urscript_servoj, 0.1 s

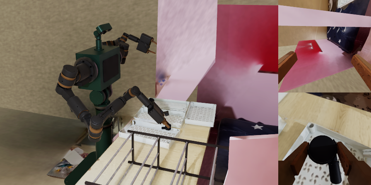R joints 153 -64 18 108 31 -81 -125, 556 -248 81, 66 16 -74, 31 -95 7, 36. L joints 16 -42 73 152 51 63 34, 254 497 372, 94 1 -35, -35 2 -94, 72. Camera 897 -1678 814, -32 88 -34, 94 34 0
servoj([2.6760, -1.1152, 0.3111, 1.8847, 0.5456, -1.4128, -2.1781]) # right
rq_move(126) # right
servoj([0.2821, -0.7394, 1.2726, 2.6582, 0.8857, 1.1013, 0.5922]) # left
rq_move(0) # left

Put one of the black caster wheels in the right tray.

servoj([2.6652, -1.1125, 0.3070, 1.8809, 0.5356, -1.4000, -2.1790]) # right
rq_move(173) # right
rq_move(3) # left
